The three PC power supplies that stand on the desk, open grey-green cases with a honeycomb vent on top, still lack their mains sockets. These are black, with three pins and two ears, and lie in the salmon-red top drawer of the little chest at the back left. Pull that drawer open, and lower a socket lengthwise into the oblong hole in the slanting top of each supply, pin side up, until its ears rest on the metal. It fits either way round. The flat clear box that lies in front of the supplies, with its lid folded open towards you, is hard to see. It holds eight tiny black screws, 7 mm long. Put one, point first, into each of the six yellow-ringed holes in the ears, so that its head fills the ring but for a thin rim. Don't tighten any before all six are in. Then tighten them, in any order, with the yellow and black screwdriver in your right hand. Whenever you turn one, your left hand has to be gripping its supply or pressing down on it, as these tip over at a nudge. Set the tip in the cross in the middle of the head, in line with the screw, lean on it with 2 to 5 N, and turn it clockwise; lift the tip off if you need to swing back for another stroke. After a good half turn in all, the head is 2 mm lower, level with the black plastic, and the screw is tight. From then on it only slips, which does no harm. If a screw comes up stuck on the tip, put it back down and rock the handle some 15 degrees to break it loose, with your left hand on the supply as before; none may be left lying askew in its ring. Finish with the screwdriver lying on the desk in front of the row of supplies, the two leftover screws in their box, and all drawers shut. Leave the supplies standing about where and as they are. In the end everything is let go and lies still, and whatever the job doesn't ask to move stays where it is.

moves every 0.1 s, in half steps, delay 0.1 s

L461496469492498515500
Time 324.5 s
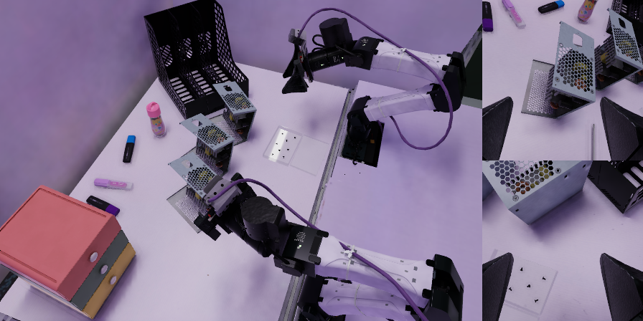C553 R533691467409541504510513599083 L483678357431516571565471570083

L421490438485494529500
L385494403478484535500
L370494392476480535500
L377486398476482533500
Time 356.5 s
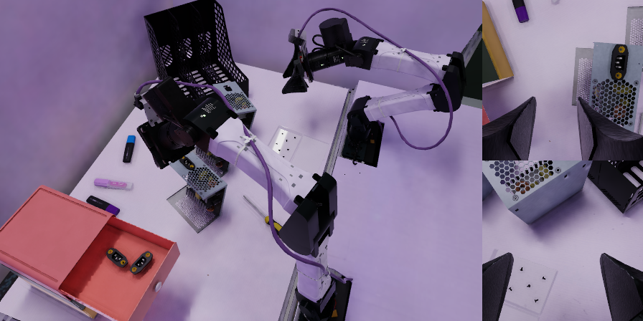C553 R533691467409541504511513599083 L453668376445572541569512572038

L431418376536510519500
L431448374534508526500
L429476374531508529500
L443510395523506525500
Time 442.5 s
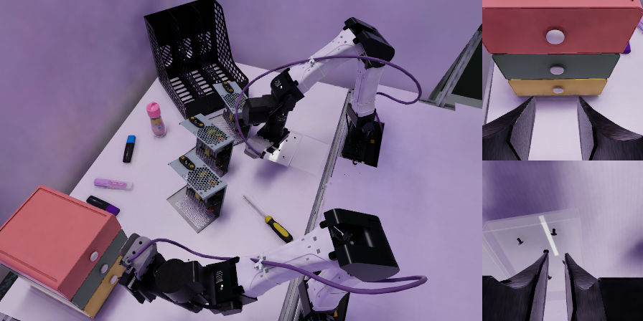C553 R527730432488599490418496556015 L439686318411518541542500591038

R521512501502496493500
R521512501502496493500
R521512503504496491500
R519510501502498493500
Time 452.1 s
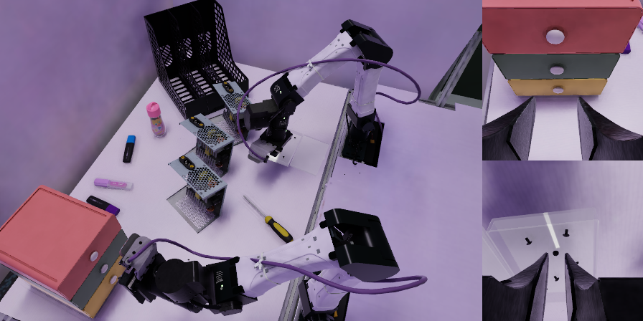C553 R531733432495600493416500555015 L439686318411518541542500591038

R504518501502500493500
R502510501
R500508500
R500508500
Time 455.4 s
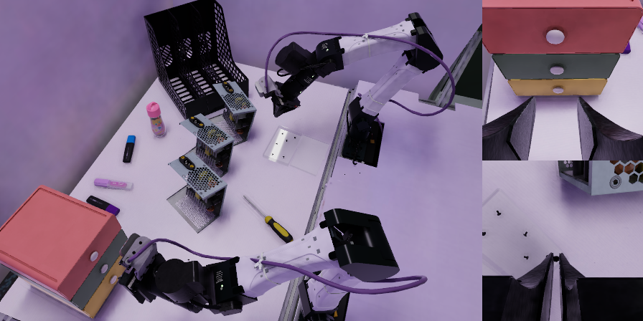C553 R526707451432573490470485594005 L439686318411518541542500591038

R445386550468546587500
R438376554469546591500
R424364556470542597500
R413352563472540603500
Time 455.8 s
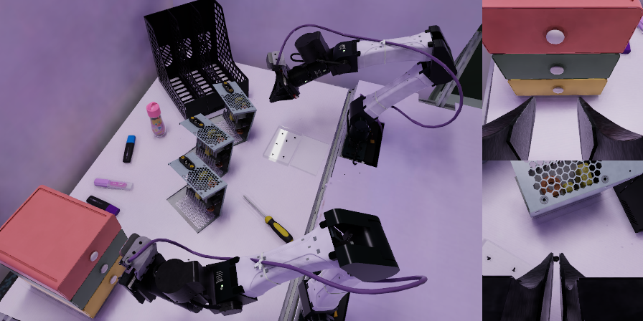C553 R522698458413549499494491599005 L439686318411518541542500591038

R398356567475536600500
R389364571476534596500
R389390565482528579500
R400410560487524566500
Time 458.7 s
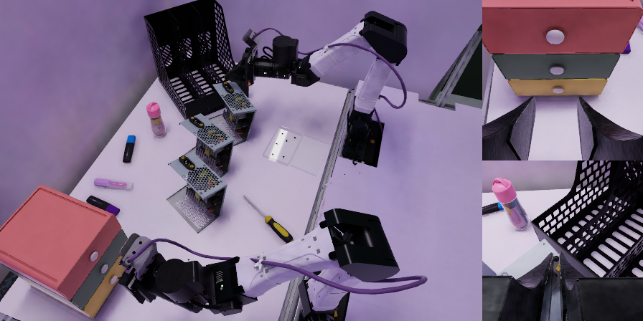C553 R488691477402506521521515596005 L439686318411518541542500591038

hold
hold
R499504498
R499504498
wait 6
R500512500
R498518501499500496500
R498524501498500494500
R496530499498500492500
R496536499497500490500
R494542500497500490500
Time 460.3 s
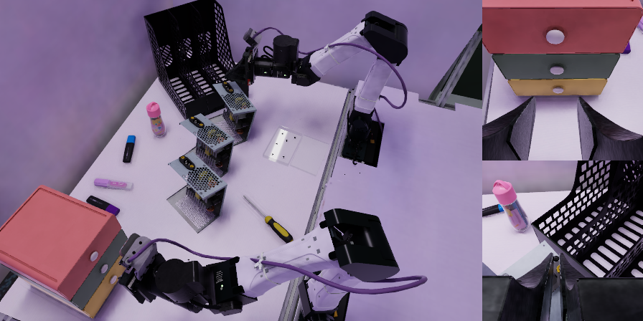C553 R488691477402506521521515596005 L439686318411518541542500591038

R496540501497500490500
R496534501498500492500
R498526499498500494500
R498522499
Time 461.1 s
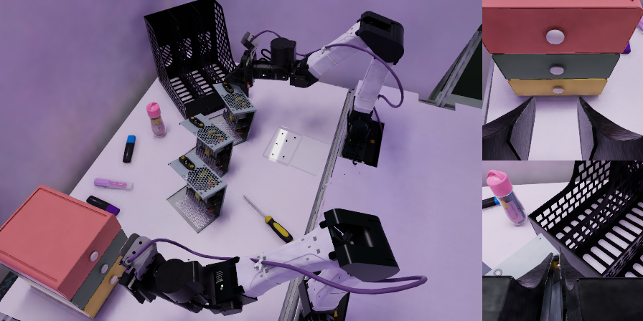C553 R487695477403510521522515596005 L439686318411518541542500591038

R500504500
hold
R502504499
R502504501
hold
hold
hold
R502504499
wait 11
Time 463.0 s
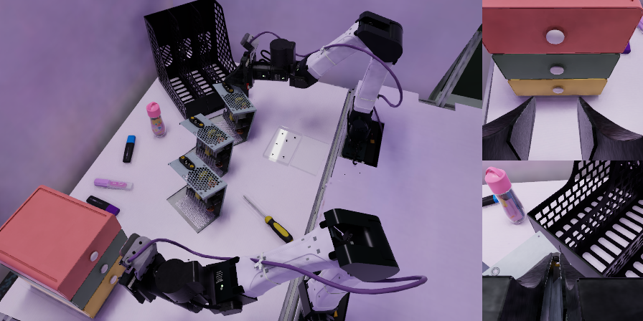C553 R487695477403510521522516596005 L439686318411518541542500591038

R500502500499500498514
R500502500499500498509
R500502500499500498507
hold
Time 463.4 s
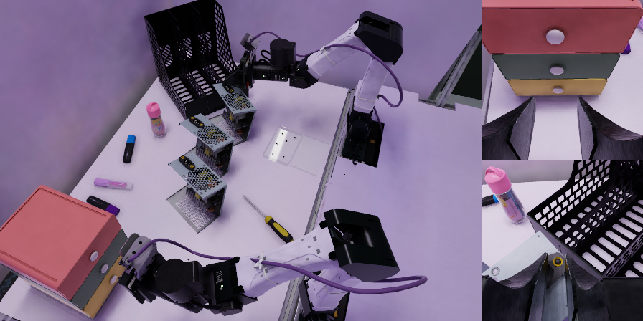C553 R487695477403510521522516596015 L439686318411518541542500591038

hold
hold
hold
hold
hold
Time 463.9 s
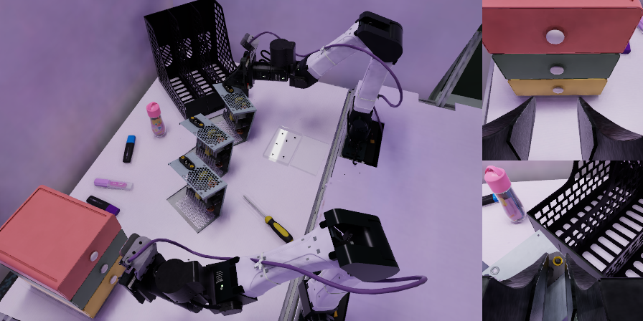C553 R487696477403511521522516596015 L439686318411518541542500591038

hold
hold
R553512482477502475500
R607526465454504450500
R642528449433510437500
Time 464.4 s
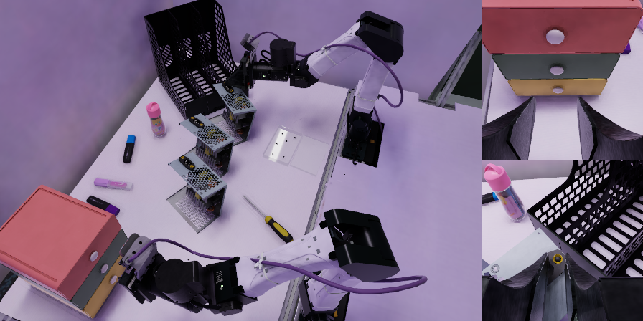C553 R491696476404518520524520595015 L439686318411518541542500591038

R652528442425516437500
R635540441423522438500
R623550442425526435500
R616552446429530436500
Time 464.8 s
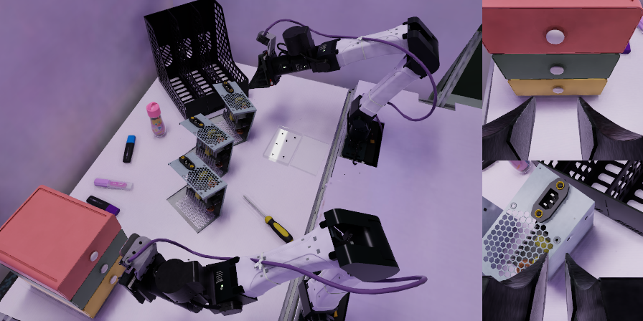C553 R509696470412544518536538585015 L439686318411518541542500591038

R611544450434536439500
R603540452441540441500
R595538454448546444500
R585544452453548442500
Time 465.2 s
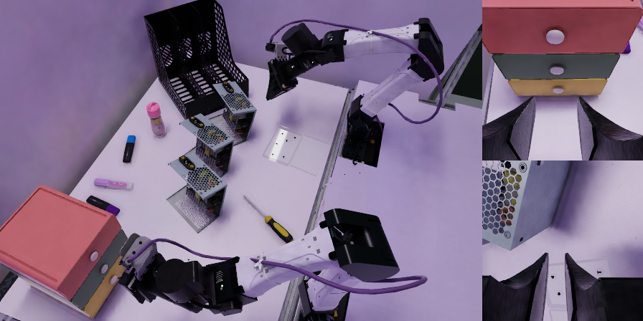C553 R525703462434574511564548560015 L439686318411518541542500591038

R575550457459554441500
R564562462467556438500
R557566466473558439500
R542562470484552446500
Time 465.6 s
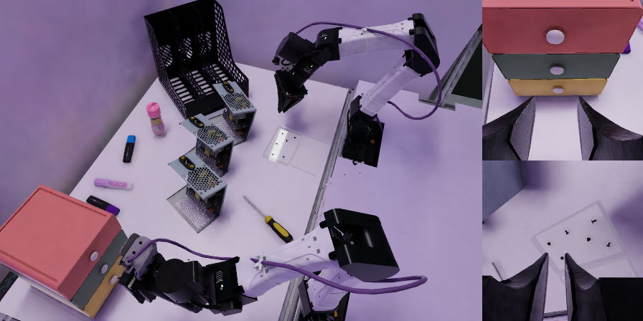C553 R533711456457590507584537539015 L439686318411518541542500591038

R530556473489548453500
R513546478496538464500
R502538483499530471500
R493532489503524479500
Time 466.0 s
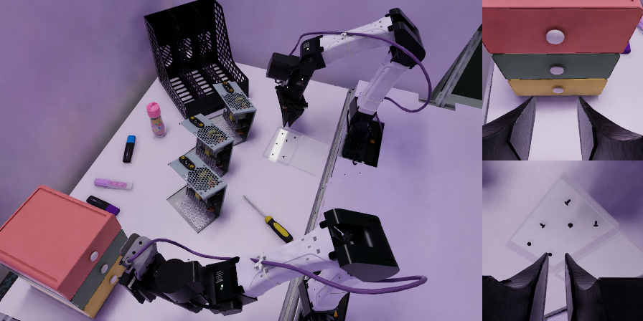C553 R537722450484598505597515518015 L439686318411518541542500591038

R490530492504520484500
R490532494506512490500
R489534497505506495500
R497532503505504497500
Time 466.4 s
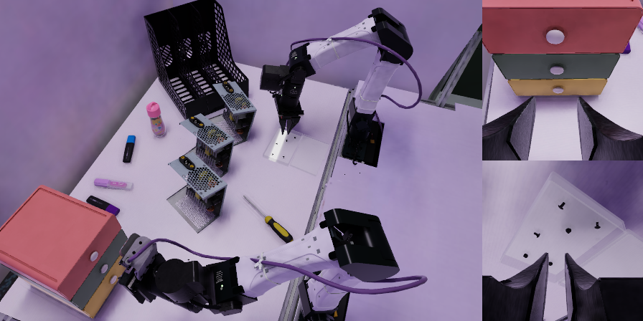C553 R536727448491599505599508512015 L439686318411518541542500591038

R509534504507502494500
R518528504506500492500
R519522503506500492500
R516514504506500492500
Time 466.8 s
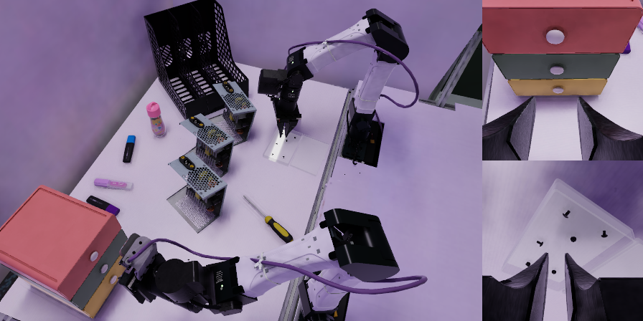C553 R535730448491599505599508511015 L439686318411518541542500591038

R514512505507500494500
R516512504507500494500
R516512504507500494500
R516510504504500493500
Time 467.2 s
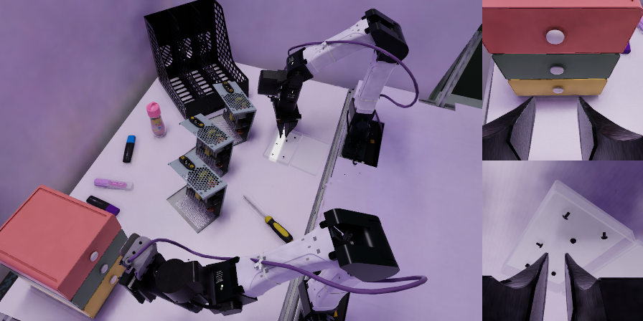C553 R536730448492599507599507511015 L439686318411518541542500591038

R509506504503500495500
R507504504
R507502502
R504500501
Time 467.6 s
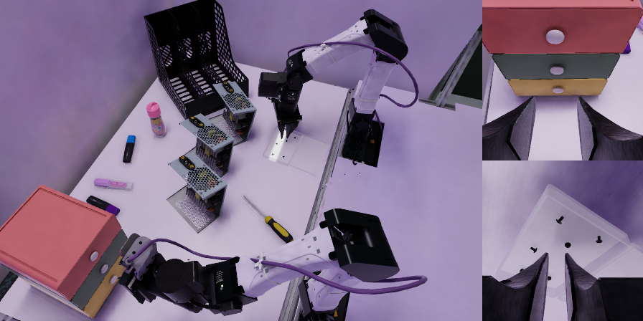C553 R536731448493599508599506511015 L439686318411518541542500591038

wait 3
R503500505499502498500
R505504509499504498500
R508506514499508496500
R507506512499506496500
R506506509
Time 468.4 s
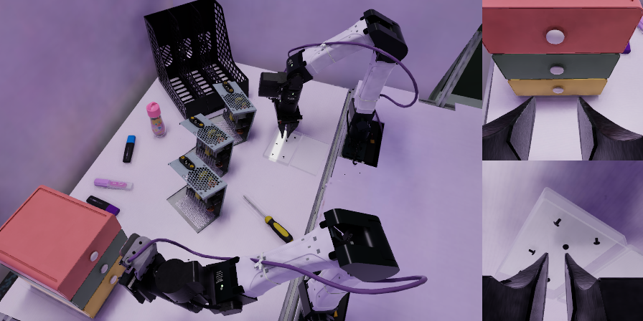C553 R537732449494599508599505509015 L439686318411518541542500591038

R505504505
R505504503
R505504503
R505504503
R504502501
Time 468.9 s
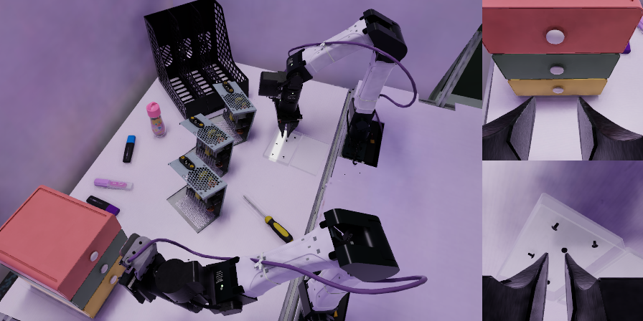C553 R537732450495600508600505509015 L439686318411518541542500591038

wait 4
R502504499
R502506499499500498500
R504512499498500494500
R504514499500500494500
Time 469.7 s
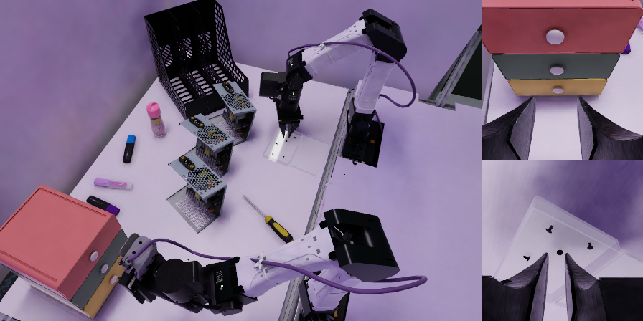C553 R538733450497600508600502508015 L439686318411518541542500591038

R504516499500500492500
R502510499
R500504500
R498500499
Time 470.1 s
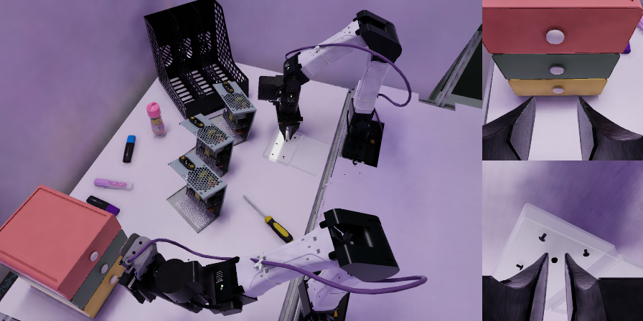C553 R539735450501600508600498508015 L439686318411518541542500591038

R496498499
R496498499
hold
hold
hold
R496498501
R496498501
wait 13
R498500501500500500495
R498500501500500500495
R498500501500500500494
R498500501500500500495
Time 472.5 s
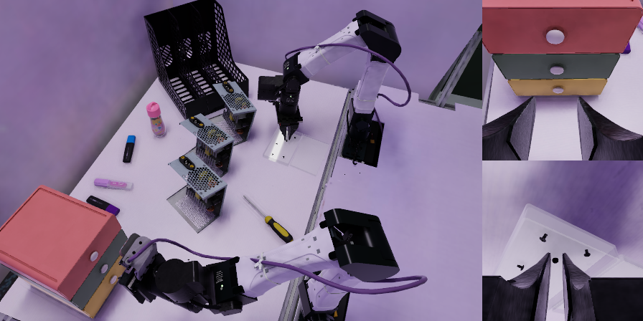C553 R539735450501600508600498508009 L439686318411518541542500591038

R500500500500500500495
R500500500500500500495
R500500500500500500495
hold
R500500500500500500506
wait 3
R507448502507488504500
R514398507516476506500
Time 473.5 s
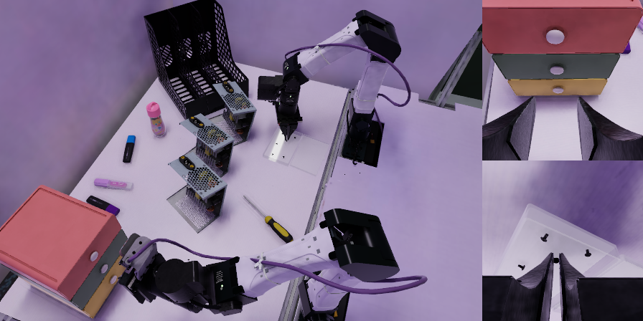C553 R539735450501600508600498508005 L439686318411518541542500591038

R478366502527460532500
R443358495535446555500
R430376486541440561500
R424392485545442560500
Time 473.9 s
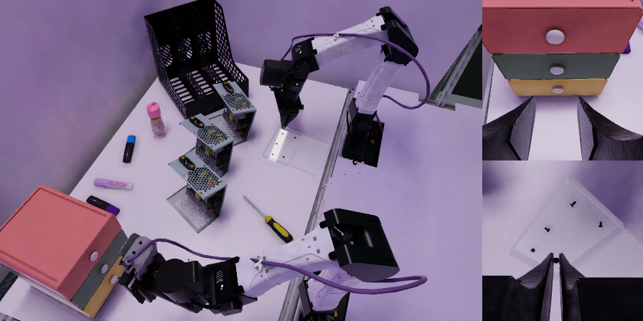C553 R533715449478596519595517528005 L439686318411518541542500591038

R405392484548446564500
R388382485550448571500
R373370480552452579500
R361360477553456583500
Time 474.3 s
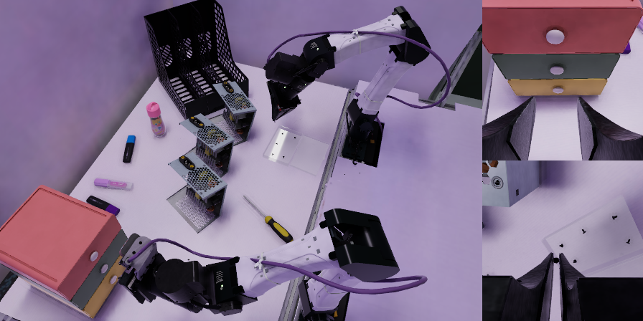C553 R522703445448581527577530556005 L439686318411518541542500591038

R352352474553464589500
R345346471554470593500
R342352468552478592500
R342368466551484588500
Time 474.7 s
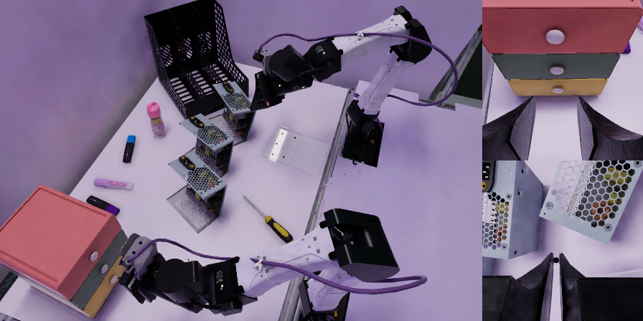C553 R505689441421553530555539574005 L439686318411518541542500591038

R356408466543490573500
R373430466536494563500
R399446471526496551500
R416454473520496542500
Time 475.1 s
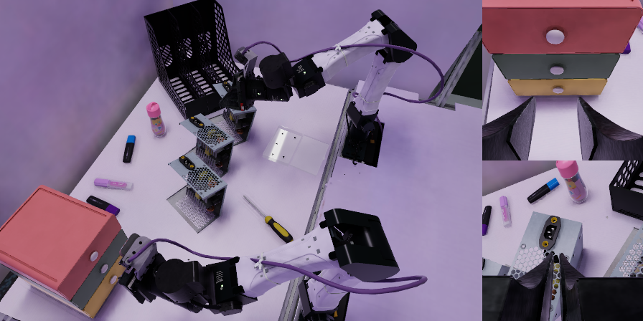C553 R484682436409524533539535585005 L439686318411518541542500591038

R434458476514498536500
R442456476510498530500
R455470479508496521500
R468486482507496511500
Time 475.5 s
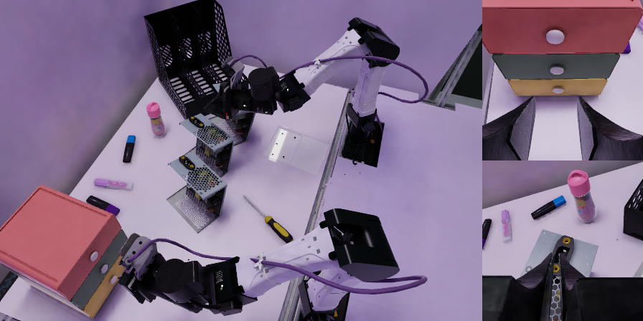C553 R473685434407514534537530588005 L439686318411518541542500591038

R484502486507496502500
R491512488506496498500
R494506487506496498500
R495504489504496501500
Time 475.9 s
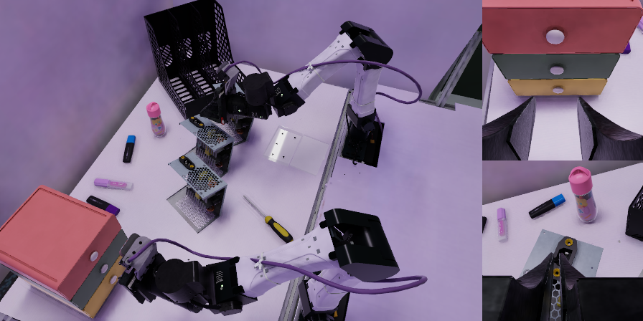C553 R471689434407516534537527589005 L439686318411518541542500591038

R497496488505496503500
R497488488503496505500
R497484488503496505500
R497484488502496506500
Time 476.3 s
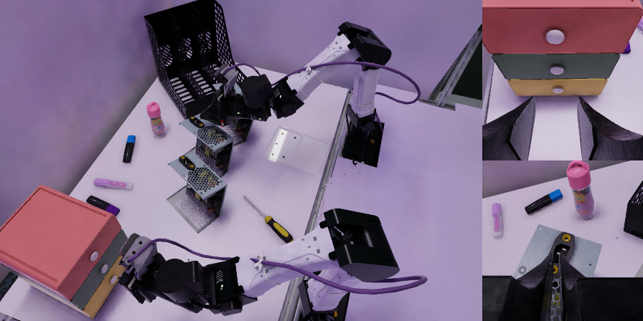C553 R471691434408517534538526589005 L439686318411518541542500591038

R497484488502496506500
R497484488502496506500
R497484488502496506500
R495484491500496506500
R497484495500498506500
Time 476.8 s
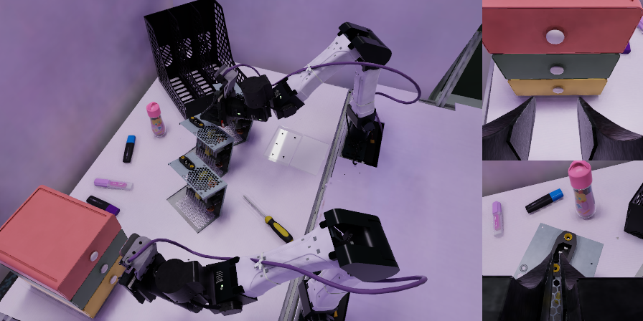C553 R472690433407517533537524590005 L439686318411518541542500591038

R495486497
R497490497
R498494499
R499496498
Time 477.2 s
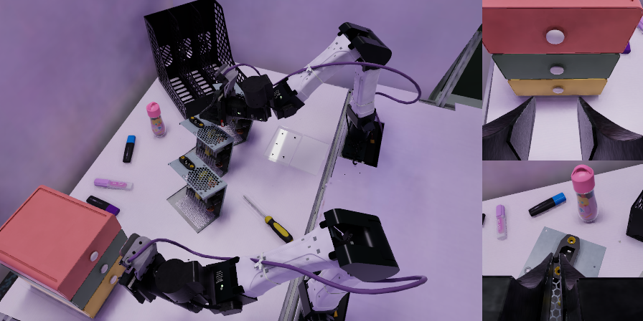C553 R471689433407515533536525590005 L439686318411518541542500591038

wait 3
R501504498
R503510495499498498500
R503516495501498496500
R503516495
R503516497
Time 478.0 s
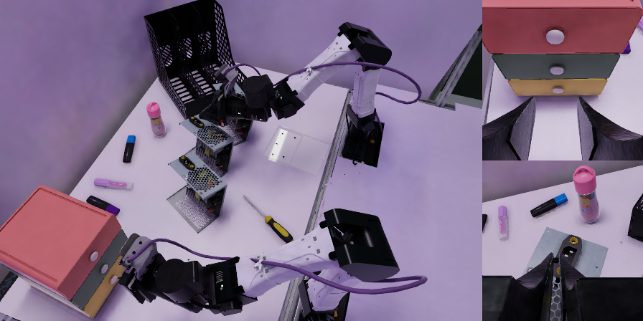C553 R471689432407514533536525590005 L439686318411518541542500591038

R504516499
R502516499
R502516499
R502516499
R502516499
R502516499
R502514499
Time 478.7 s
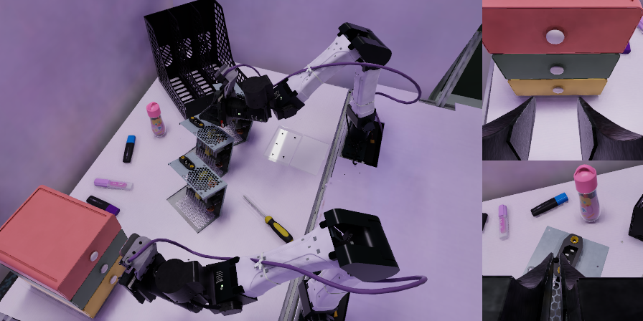C553 R471689432407515533536525590005 L439686318411518541542500591038

R504510501
R504508501
R504508501
R504508501
R504508501
R504506501
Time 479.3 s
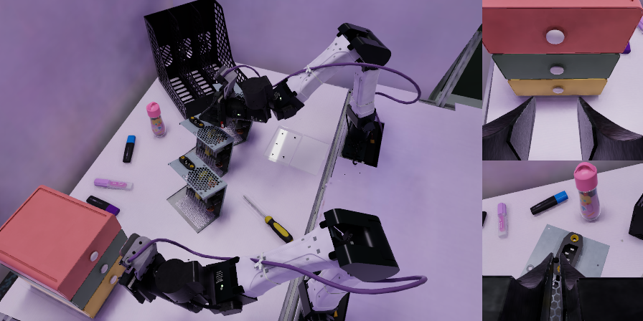C553 R471690432407515532535525590005 L439686318411518541542500591038

R502506501
R502504501
hold
hold
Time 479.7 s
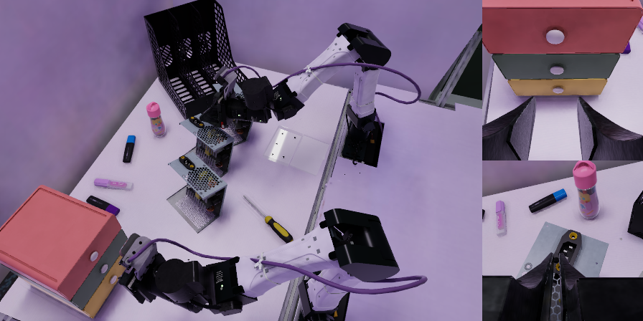C553 R471691432407516532536524590005 L439686318411518541542500591038

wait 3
R500504500
R498510501499500498500
R498516499
R496518499501500498500
